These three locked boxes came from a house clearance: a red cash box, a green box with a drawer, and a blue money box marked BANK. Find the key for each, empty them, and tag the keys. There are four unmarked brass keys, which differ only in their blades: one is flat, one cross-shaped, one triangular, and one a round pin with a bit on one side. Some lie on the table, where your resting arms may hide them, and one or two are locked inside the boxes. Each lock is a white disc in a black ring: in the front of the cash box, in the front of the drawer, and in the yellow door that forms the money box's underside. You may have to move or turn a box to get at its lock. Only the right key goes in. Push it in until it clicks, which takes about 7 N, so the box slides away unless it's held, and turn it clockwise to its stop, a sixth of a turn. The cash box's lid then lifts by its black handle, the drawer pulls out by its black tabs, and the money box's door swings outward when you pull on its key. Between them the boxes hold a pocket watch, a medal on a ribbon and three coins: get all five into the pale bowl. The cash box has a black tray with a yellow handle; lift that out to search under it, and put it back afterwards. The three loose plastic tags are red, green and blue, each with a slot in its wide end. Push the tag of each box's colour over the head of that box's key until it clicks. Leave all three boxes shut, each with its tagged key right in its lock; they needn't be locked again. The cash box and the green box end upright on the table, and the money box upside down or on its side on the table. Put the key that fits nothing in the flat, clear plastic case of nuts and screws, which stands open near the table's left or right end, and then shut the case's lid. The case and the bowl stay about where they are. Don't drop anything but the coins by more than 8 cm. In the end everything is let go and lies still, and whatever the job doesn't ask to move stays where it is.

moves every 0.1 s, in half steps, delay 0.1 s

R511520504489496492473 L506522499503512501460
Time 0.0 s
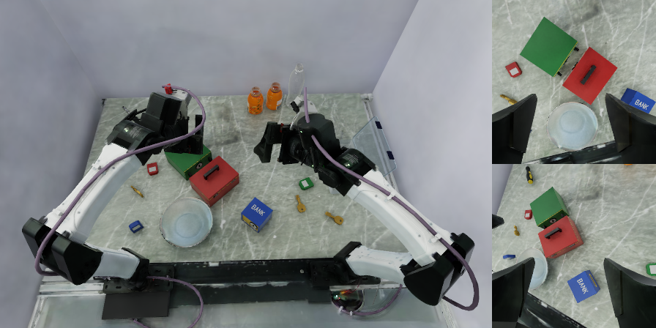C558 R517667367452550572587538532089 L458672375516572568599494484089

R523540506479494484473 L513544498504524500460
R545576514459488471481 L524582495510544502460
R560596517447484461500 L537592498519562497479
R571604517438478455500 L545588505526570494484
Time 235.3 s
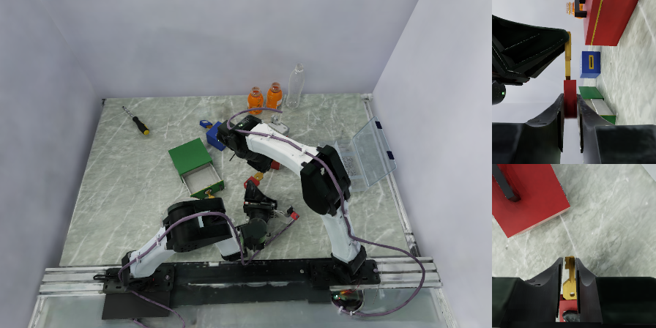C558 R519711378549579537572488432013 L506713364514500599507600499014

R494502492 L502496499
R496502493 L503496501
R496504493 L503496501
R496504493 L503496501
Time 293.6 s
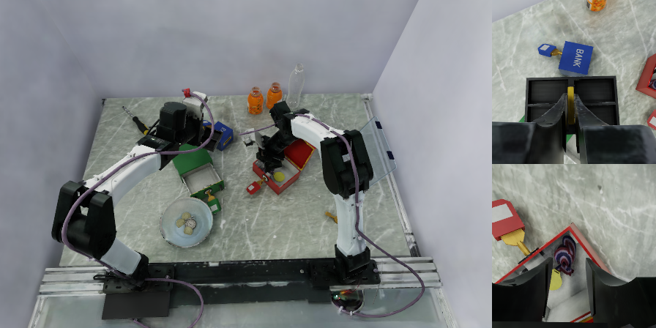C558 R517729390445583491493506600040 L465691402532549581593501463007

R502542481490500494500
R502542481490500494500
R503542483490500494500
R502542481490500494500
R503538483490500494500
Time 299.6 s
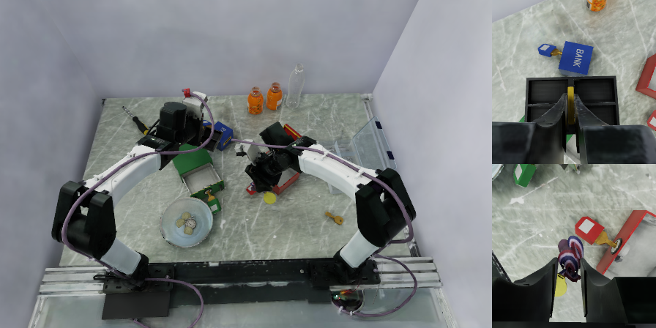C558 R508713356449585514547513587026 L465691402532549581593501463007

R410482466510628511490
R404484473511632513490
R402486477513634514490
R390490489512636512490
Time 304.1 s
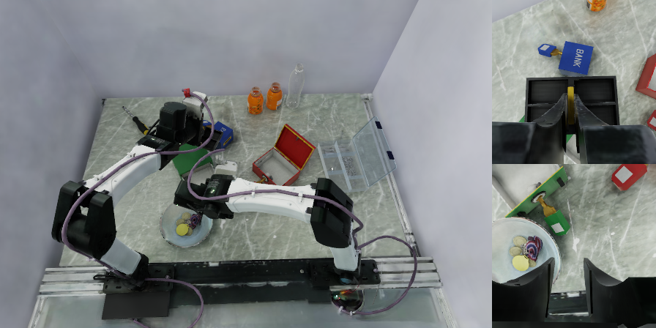C558 R488707342500584554600504494026 L465691402532549581593501463007

R628470506486426494500 L545510491500508504494
R628482506484424495500 L586520484499516507494
R628488506485422496500 L620528481498524510494
R628496506487420495500 L642530481500528513494
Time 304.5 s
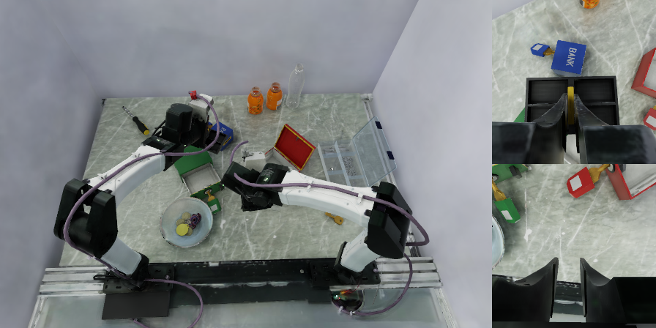C558 R513705343492589545598498522025 L474694400536552578590502457007

R627506504487418495500 L645528482501528515494
R624516503487416495500 L641528484502528517494
R622526503487414495500 L639528483502526517494
R620536503488414495500 L635532480500526518494
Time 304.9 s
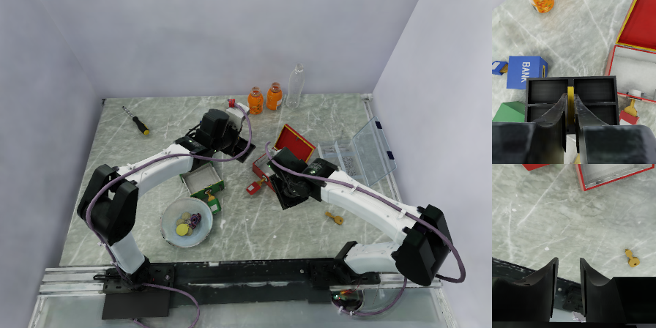C558 R537708345486593533588496548025 L499698397546554571581507442007

R619544502489414496500 L633538475499526521494
R609552500489418496500 L618540473497526521494
R598556501490420498500 L607540474497524521494
R572554502495428503500 L582542475496518520494
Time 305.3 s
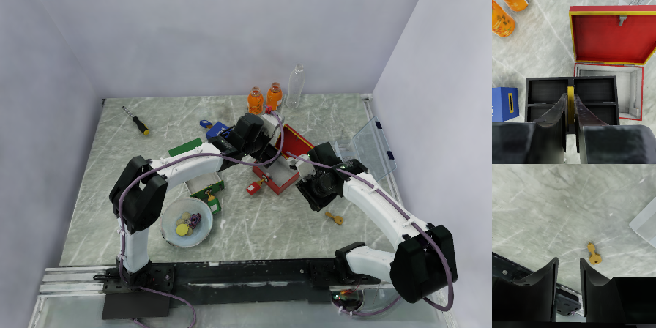C558 R560717346485597521571495571025 L521702394553556564571512431007

R555552504495436504500 L565544477497514517494
R531542509499448507500 L536546478496506515494
R517532516503458510500 L521546479497504513494
R500516518505470511500 L506534486498500510494
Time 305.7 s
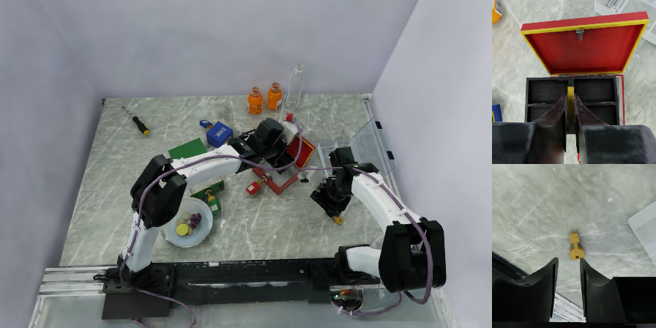C558 R569724344485598512555499583025 L530707392554559560567514427007

R490506516506480513500 L502522490499500507494
R484500512506488513500 L499516494
R482498509506492513500 L499514494
R481498507504496513500 L499514494
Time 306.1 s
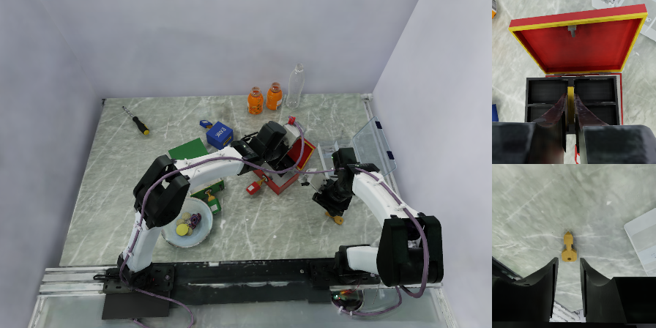C558 R571726346484598511547498588025 L530708391553560560566515427007

R483498506504496513500 L499514494
R485496505504498512500 L499514494
R489496505502498508500 L499512494
R492496502 L498510496
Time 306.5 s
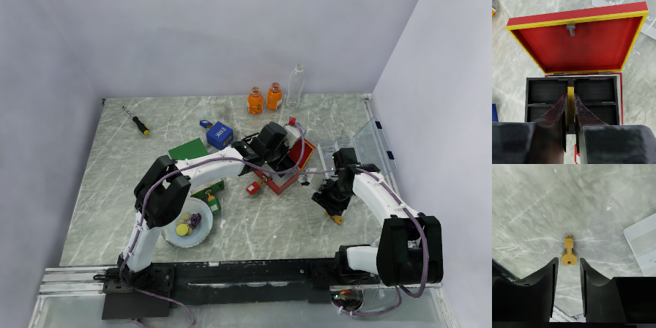C558 R569726346479597512546499589025 L531709390553560560566516427007

R496496502 L496506497
R499496503 L495504498
L496504500
L497504499
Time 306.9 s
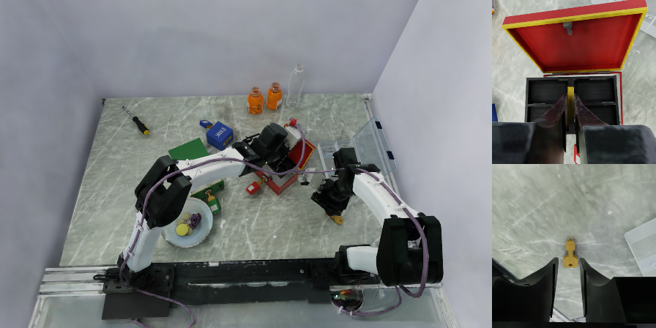C558 R569726346478597512546500589025 L531710390552561560566516427007

hold
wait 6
R501516502 L503514496
R502534499502498499500 L505528493
R502550499 L505536493
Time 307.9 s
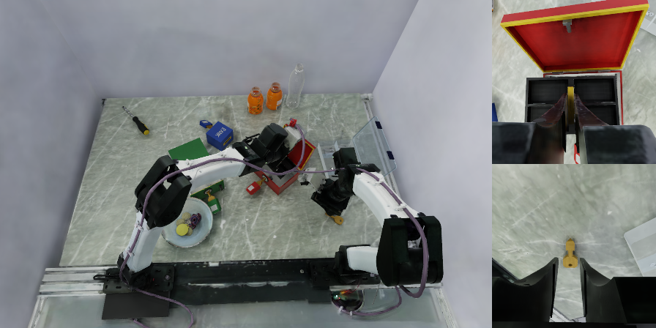C558 R569726346478597512546499589025 L530710390552561560566516426007

R502566495 L505542493
R503564492 L509536491
R503556496 L513524494
R502538499 L516512492504500494494
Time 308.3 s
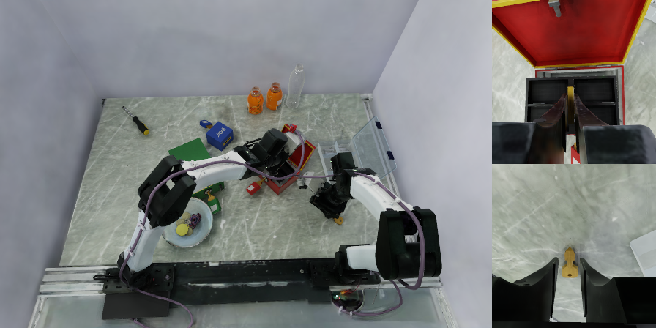C558 R569733346478597512545500589025 L530717389551563559565517426007

R502526499 L518508491504500494494
R502520495 L514504493
R502520490 L509504496
R503520487 L505504502492498488494
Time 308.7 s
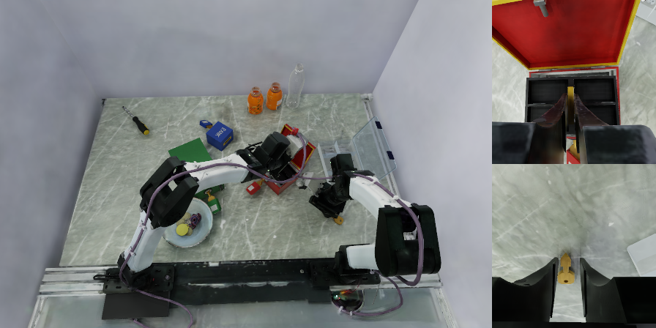C558 R569734348477596514545497589025 L532717388552562559565517426007

R502520486 L504504505484498481494
R502516486496498500475 L505506506478498477494
R503510492497498499475 L510504506476500474494
R502504499500500500484 L516504510480500478494
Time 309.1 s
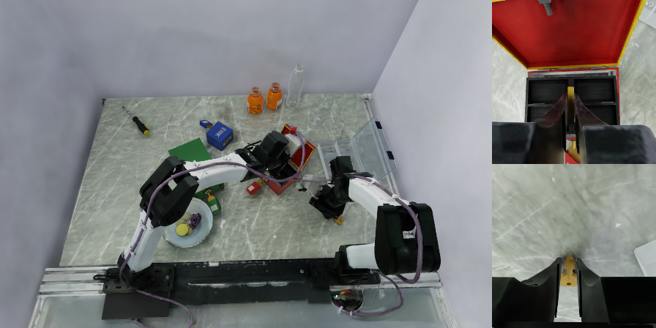C558 R569736346478597512545499589013 L532719388554563556566510426007

R502502499500500500488 L522498514488502484494
R502502499500500500488 L523494511494502487494
R499502498500500500488 L519492506495502489494
L510490502496500491494
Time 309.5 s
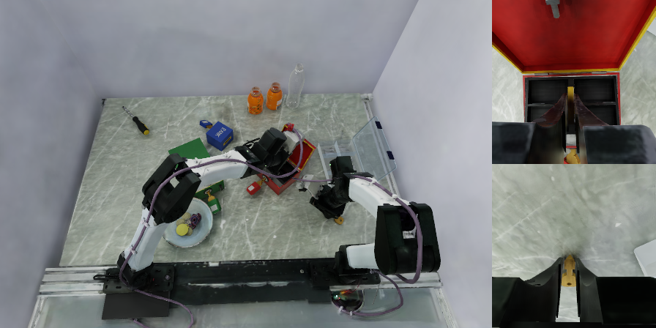C558 R569736346478597513545499589013 L533720389556563554566505425007

L507486501497500490494
L508486503497500490494
L508486503497500490494
L508486503497500490494
L508486503497500490494
L507486501497500490494
L509486500497500490494
L509486500498502492494
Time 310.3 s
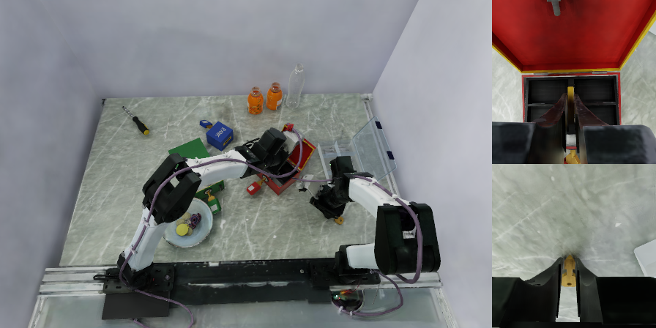C558 R569736346478597513545499589013 L533720389556563553567503426007

L509486500499502494494
L507488501
L507488501
L507488501
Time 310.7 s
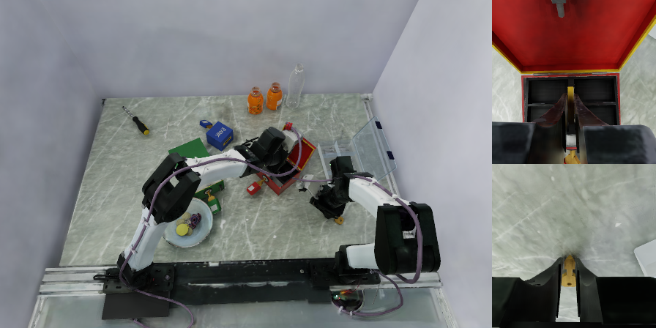C558 R569736346478597513545499589013 L533720390557563552567501425007

L505488502
L505488502
L504490503
L504490503
L504490503
L503490501
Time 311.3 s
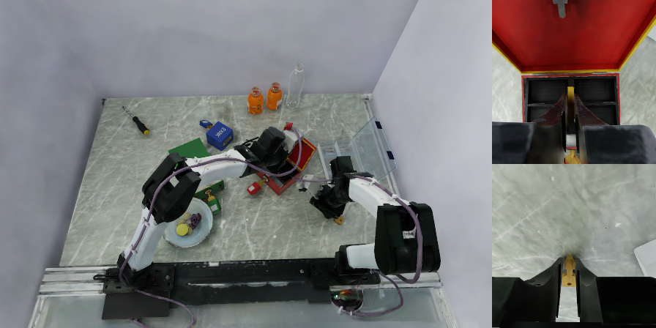C558 R569736346478597513545499589013 L534720389558563552566501425007

L501492502
L501494502
L501494502
L501494502
L500496500
hold
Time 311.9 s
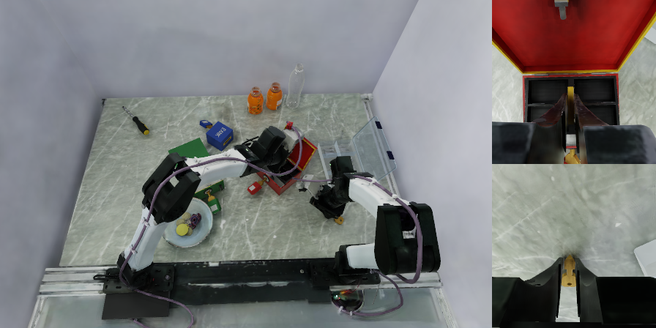C558 R569736346478597513545499589013 L534719390559562552566500425007

hold
L496498502
L498498501
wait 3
R499492498 L496506502507500492494
R499484498 L496512500513502485494
R499462498 L493524499515504481494
R499438498 L493530495516504483494
R502416508501504502490 L496522497512504488494
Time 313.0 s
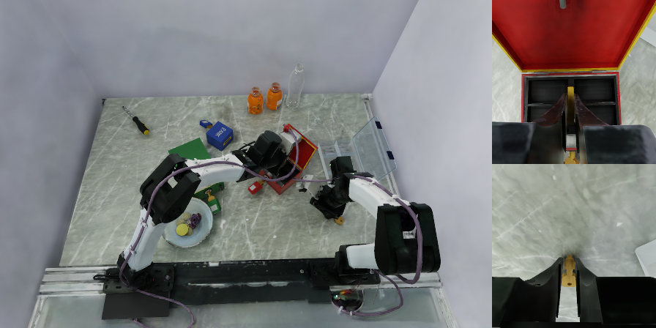C558 R569735345478597511545501589013 L534722389563555555566500425007

R505400524505510502490 L497512499507502492494
R515408548510528506490 L497506499
R521422561510542511490 L494510496
R529432586512564516490 L491514495
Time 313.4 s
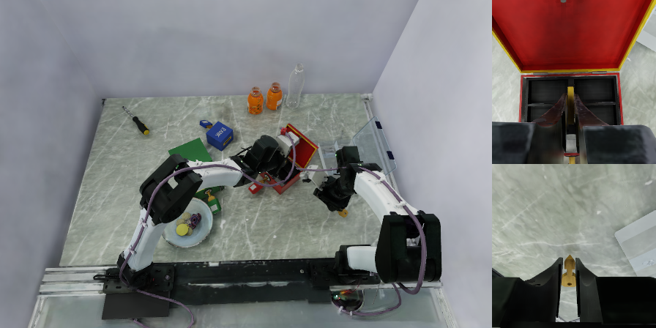C558 R572724351478596518552496585013 L535721390565550557566500425007

R530438610517576521490 L490516494
R530446624520582523490 L490516494
R528450633526584525490 L490514494
R524456626527576523490 L493510495
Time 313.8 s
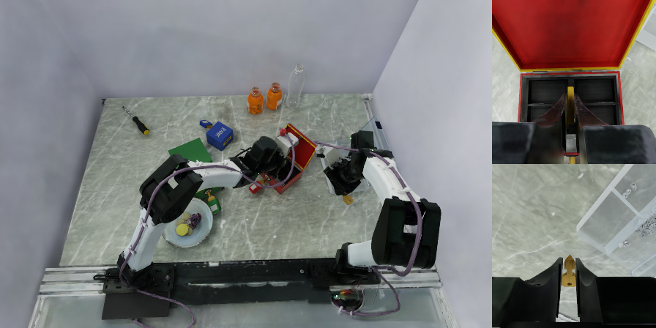C558 R578720365481594529579497561013 L534722390565550557566500425007

R520460617528568520490 L495506498
R513464598526554516490 L495506498
R510464584524544513490 L495506498
R510462566520530508490 L495506498
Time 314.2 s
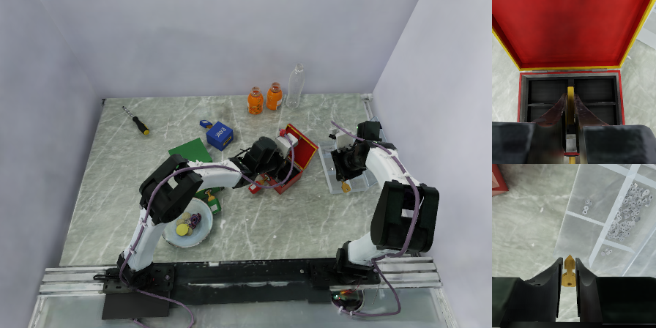C558 R580721375484590540592500538013 L534722389566549557565500424007

R508462552518520505490 L495506498
R508462543514514502490 L495506498
R504462536513510500490 L496506497
R505464533512508501490 L496506497
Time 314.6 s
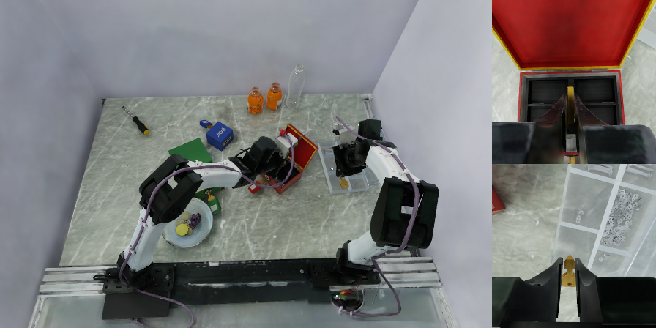C558 R581720378484589542594501533013 L534722389566550557565500424007

R505464533513508500490 L496506497
R503468530511506499490 L497506499
R502480517506504499490 L497504499
R501490506 L497504499
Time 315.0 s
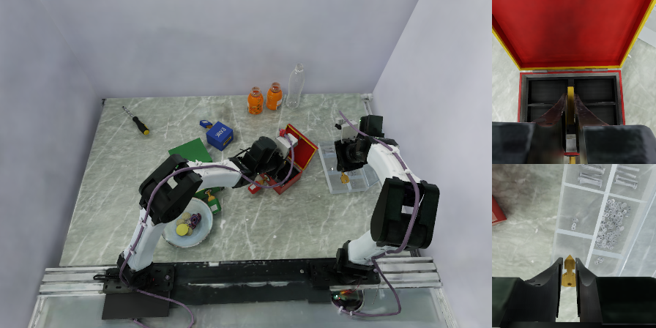C558 R581716382486587547596500530013 L534723389566550556565500424007

hold
hold
hold
hold
L498504501
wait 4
R499520498 L499504498498500501520
R500538500 L500504500498500501520
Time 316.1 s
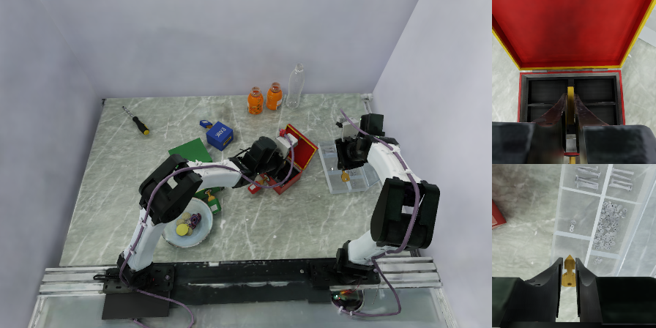C558 R582716382486587547596499529013 L534723389566550556565500424007

R500554500 L500502500498500501518
R498572496 L504496503
R499578494 L496474495
R500576496 L487454486
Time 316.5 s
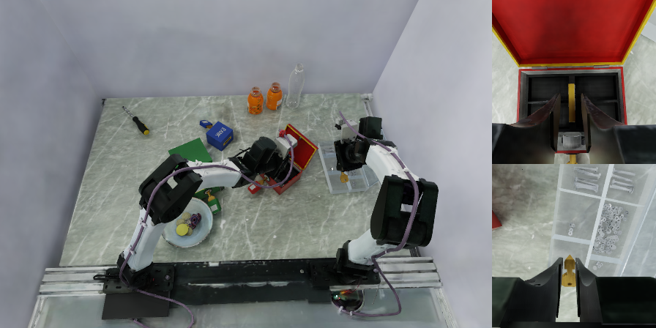C558 R582722383486587548596499529013 L533724389565552556565500424026

R501564497 L472426480
R499558498 L464406477
R498544496 L447410493496502497500
R498534496 L430428508489502501500
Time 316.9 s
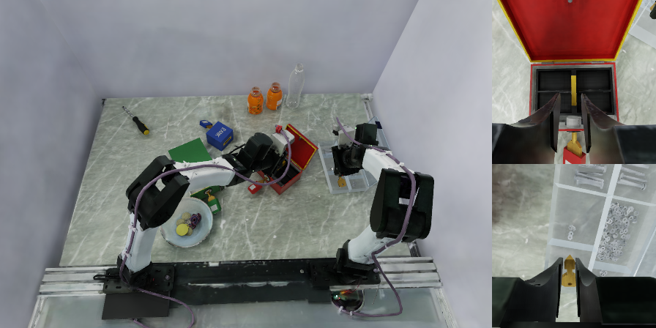C558 R582728383486587548596499529013 L528710387565550557566500425026

R499526494 L397460526477504507500
R499526489 L375480537470506512500
R498526487 L367484539466508512474
R497528486 L372474539466512508474
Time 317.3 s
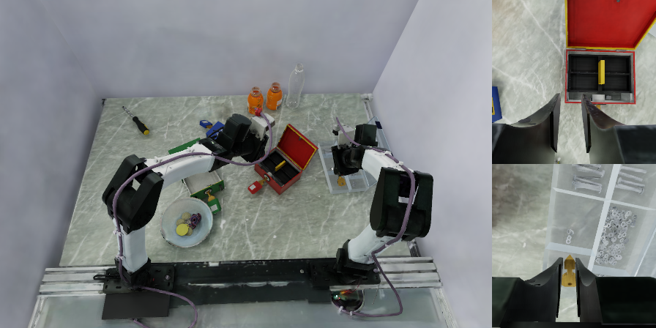C558 R582728384487586550596498529013 L507706394560560553569494428016

R497524486494498501514 L378474533467516505484
R497516490496498502511 L378482529467518505500
R499504498500498500510 L377504527465518506500
L379530526461520506500
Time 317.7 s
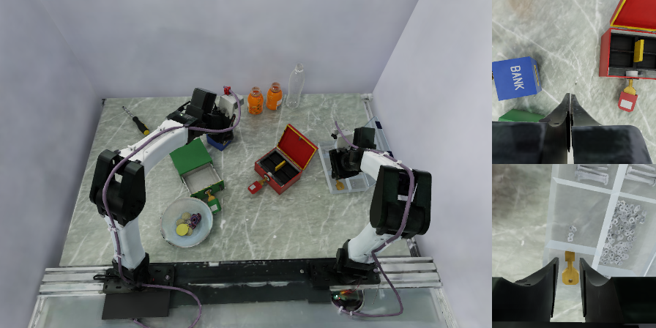C558 R582731383486587547596499529024 L484698404558567547570487430000

L379560526455520509500
L377576522453520508500
L387578515454518507500
L398574510457518503500
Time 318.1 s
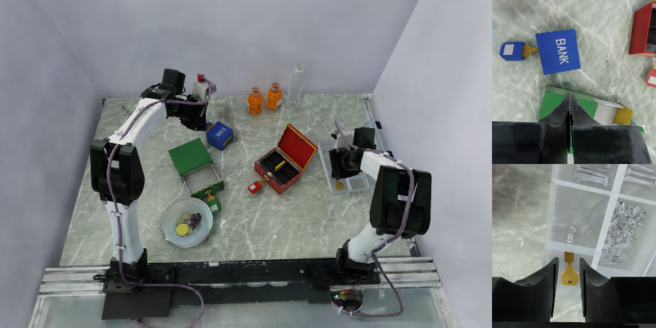C558 R582731383486587548596499529024 L461704414555576534571479432000

L421570503462518501500
L441568498466518499500
L463562487471516496500
L480554483476514496500
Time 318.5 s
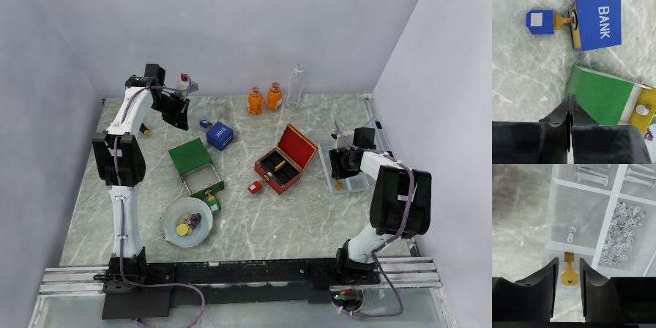C558 R582731383486587548596499530024 L447711419553582523570474433000

L499540480481512494500
L511526486488510493500
L515520490491508491500
L516520492491506491500
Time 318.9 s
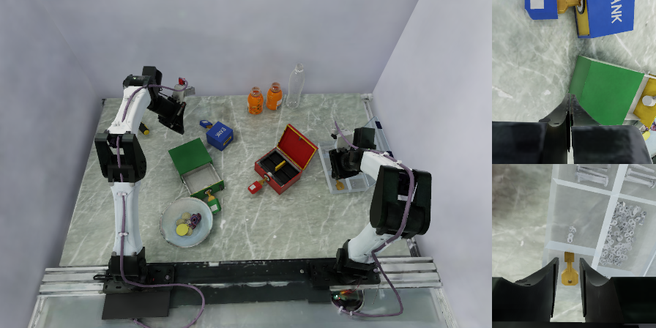C558 R582731383486587548595499530024 L445714417552583518568471433000

L515520495493506490500
L515520495494504492500
L513520496494504492500
L509514496496502495500
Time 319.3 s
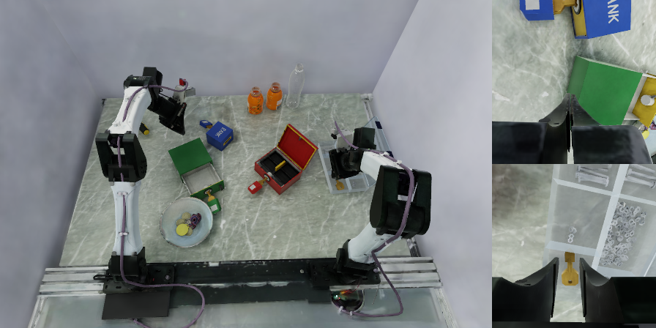C558 R581731383486587548595499530024 L446715417555582516567469432000

L507508496
L504502498
hold
hold
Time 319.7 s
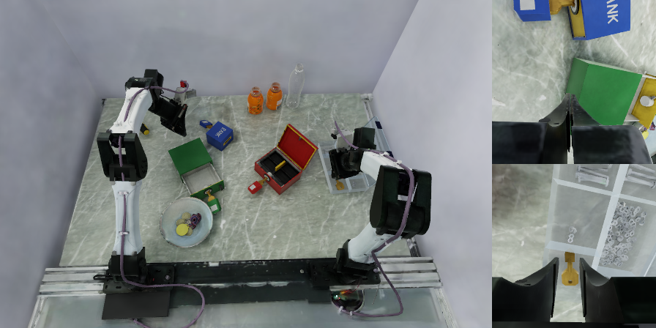C558 R581731383486587548595499530024 L446716416556581515566467433000

hold
R501476497
R499452498
R504406500502502499540
R512362512507502496540
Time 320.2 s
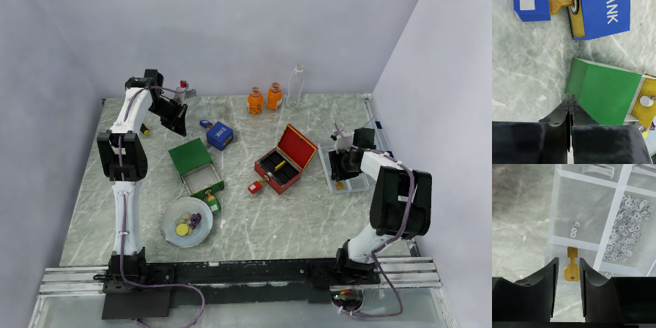C558 R581730380485589544595501530034 L446716416556581515566467433000

R528328520514506493540
R538324510513508489522
R555336495508512485518 L498496501
R567348487506514481508 L499494503
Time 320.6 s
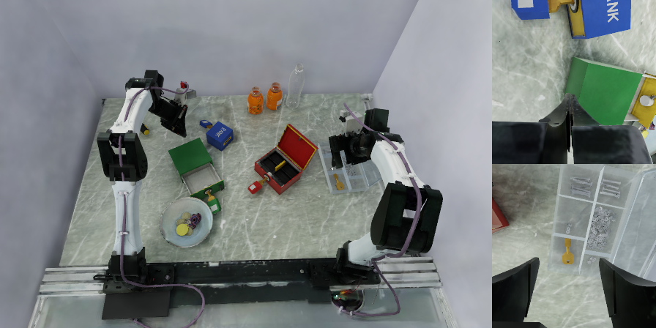C558 R584704384488584553596496528084 L446717416556582514566466433000

R584366485508518476500 L499494503
R598376485510520471500 L499494503
R607412487514522469500 L499494503
R613440494516524465500 L499494503
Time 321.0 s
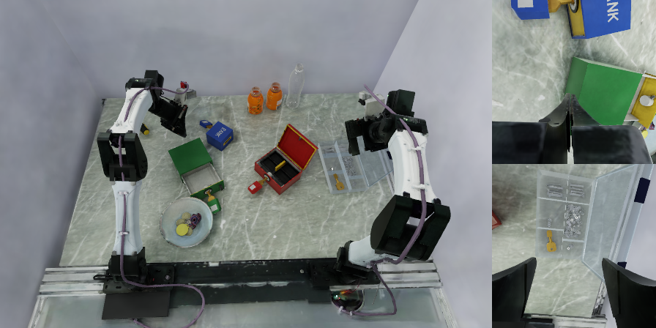C558 R596687384501582557597485519084 L446717416556582514566466433000

R606492497517522467500 L499494503
R601528506521520465500 L499494503
R586562511519516471500 L499494503
R577568520520514472500 L499494503
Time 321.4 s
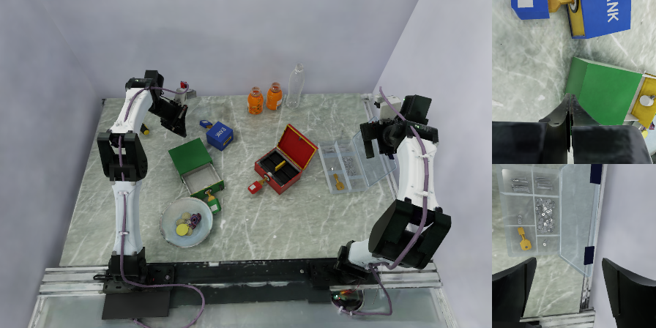C558 R607694380514580558596476511084 L446717416556582514566466433000

R562552530522510476500 L499494503
R551538535523508480500 L499494503
R537524535522506482500 L499494503
R531520532519506484500 L499494503
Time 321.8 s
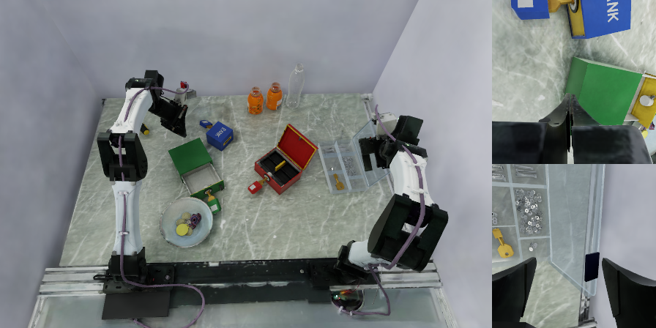C558 R611706381519577561595470508084 L446717416556582514566466433000

R508502525514506488500 L499494503
R486486518513506489500 L499494503
R458470514509506491500 L499494503
R435460508510506493500 L499494503
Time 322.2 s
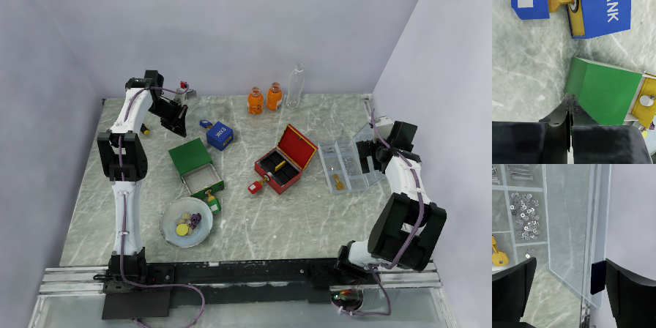C558 R609708382521576562594467509084 L446717416556581514566466433000

R424460500511510495500 L498496501
R421472490508512498500
R423492484504516503500
R425506483500516504500
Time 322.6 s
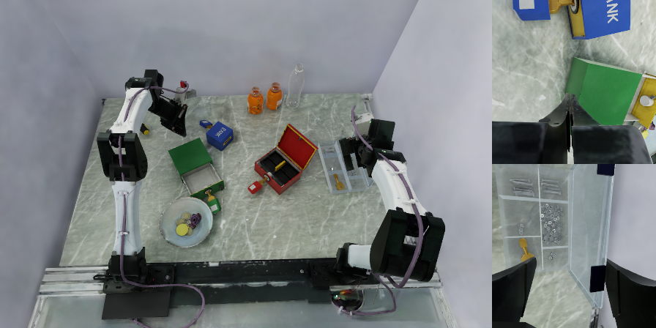C558 R593704382519573566593466511084 L446716416556581515566467433000

R427518483499518516500
R427522483499518525500
R430532485499518534500
R430540490499516538500
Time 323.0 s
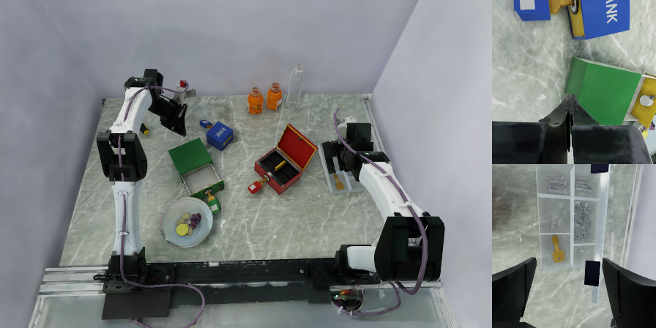C558 R581708380514577563596475510084 L446716416556582515566467432000

R432554493499512543500
R435564499501510547500
R447564510502510539500
R455562518504508531500
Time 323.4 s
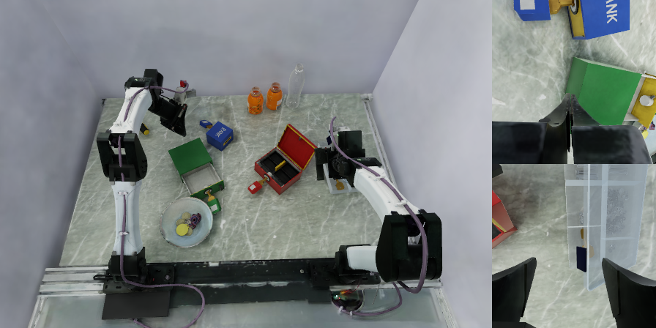C558 R572718375501581558600494507084 L446716416556582515566467432000

R470544526508506521500
R480530528512506514500
R486516529513504509500
R490512529513504505500
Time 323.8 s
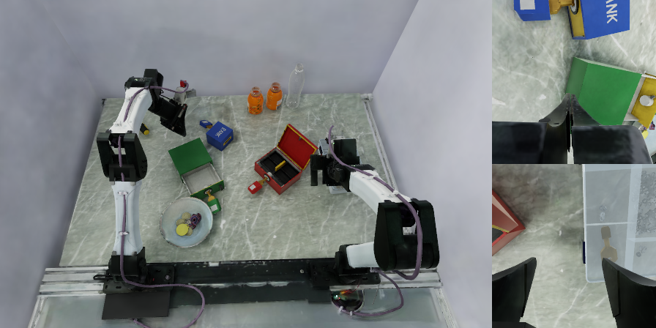C558 R569726375496582557600501506084 L446716416556582515566467432000

R494508525511504504500
R495502522510504502500
R498498519508504503500
R499500516505504502500
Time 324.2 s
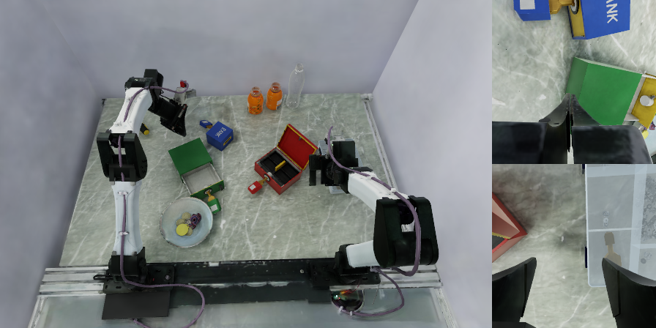C558 R568727376495580559600502506084 L446716416556582515566467433000

R498500514505504502500
R498500514504504500500
R499500512
R501500506
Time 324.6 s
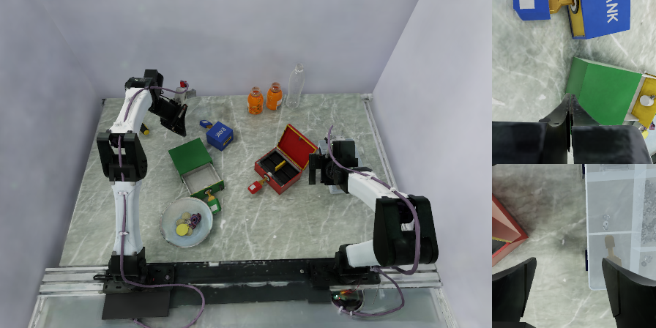C558 R567727378494579561600503505084 L446716416556582515566467433000

hold
hold
hold
hold
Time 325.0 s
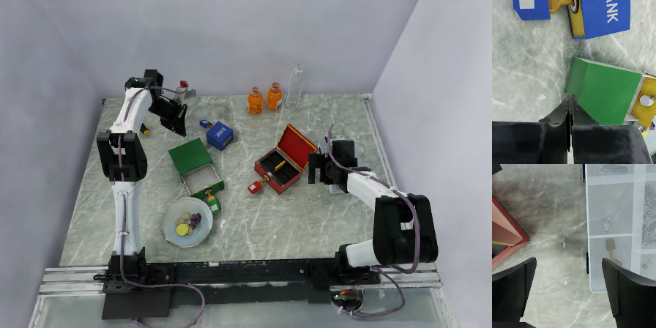C558 R567727378495579561600503504084 L446716416556582515566467433000

R502492499
R502480499
R502458499
R502436499
R500394504500498504500
R499356512504496507500
R495334522500486518500
